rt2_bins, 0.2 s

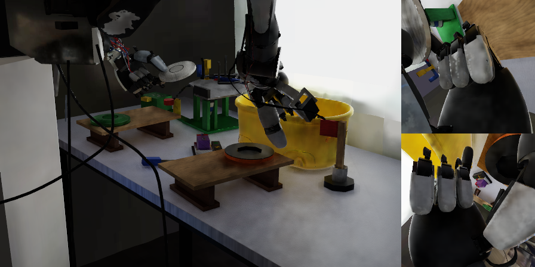R 362 -217 116, 0 0 -100, -72 -69 0, 69, tips 31 121 77, 34 27 83, 22 77 10, 38 76 -3, 52 74 -17. L 381 251 180, 75 -65 7, 23 16 -96, 13, tips 33 -88 72, 34 -48 74, 21 -71 12, 36 -70 -1, 51 -70 -13. Camera -400 -886 438, 60 74 -30, 78 -63 0

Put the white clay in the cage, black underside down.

0 128 128 128 128 128 128 56 128 128 128 128 128 128 128 128 128 128 128 128 128 128 128 141 116 141 127 117 156 255 128 128 128 128 128 128 128 128 128 128 128 128 128 128 128
